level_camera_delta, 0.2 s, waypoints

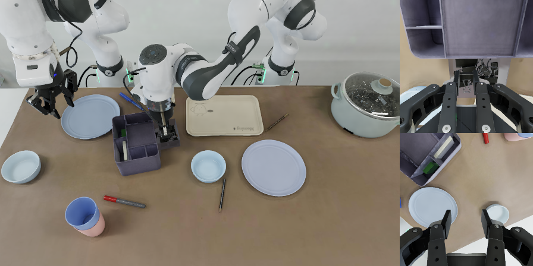R -367 594 501, -6 100 -1, -51 -4 -86, 48. L -106 784 556, 0 100 1, -23 -1 97, 24. Camera 886, 2 81 58, 100 -2 0

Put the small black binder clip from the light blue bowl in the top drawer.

R500500500500500500501 L497499495500500500476
